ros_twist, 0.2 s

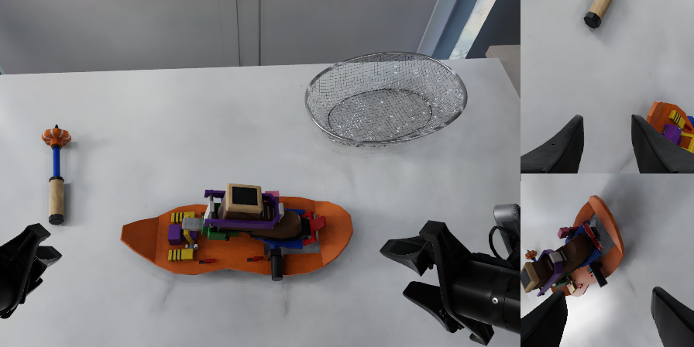R 268 -187 151, 52 53 -67, -48 -47 -74, 65. L 303 273 114, 59 -18 -79, 52 -66 54, 38. Camera 83 -6 643, 56 -2 -83, -3 -100 0

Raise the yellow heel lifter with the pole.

right_twist: {linear: {x: 0.000, y: 0.000, z: 0.000}, angular: {x: 0.00, y: 0.00, z: 0.00}}
right_gripper: {position: 0.066}
left_twist: {linear: {x: -0.054, y: -0.144, z: 0.106}, angular: {x: -0.86, y: 0.01, z: -0.18}}
left_gripper: {position: 0.038}
